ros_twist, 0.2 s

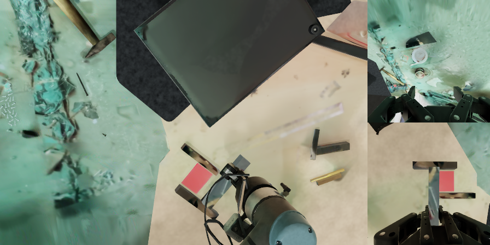R 337 -394 49, 2 1 -100, 61 80 2, 24. L 373 361 414, 47 0 -88, 1 100 0, 88. Camera 672 -80 974, -23 -20 -95, 5 -98 19

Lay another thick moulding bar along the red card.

right_twist: {linear: {x: 0.000, y: 0.003, z: -0.040}, angular: {x: 0.00, y: 0.00, z: 0.00}}
right_gripper: {position: 0.000}
left_twist: {linear: {x: 0.000, y: 0.000, z: 0.000}, angular: {x: 0.00, y: 0.00, z: 0.00}}
left_gripper: {position: 0.088}
